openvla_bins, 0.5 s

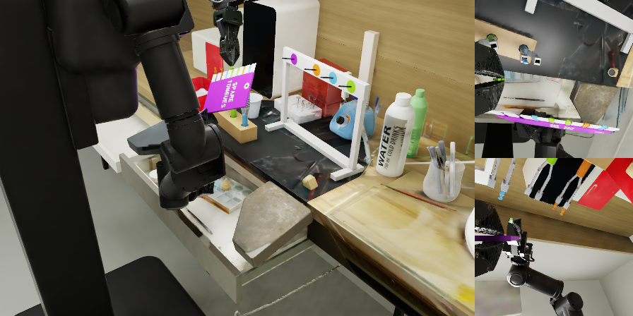R -91 -142 1365, 7 -91 40, -72 -32 -61, 7. L -22 -302 1424, 5 100 2, -68 5 -74, 4. Camera 737, -1 -85 -52

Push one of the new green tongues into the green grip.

128 128 128 128 128 128 0 137 129 149 193 109 107 0
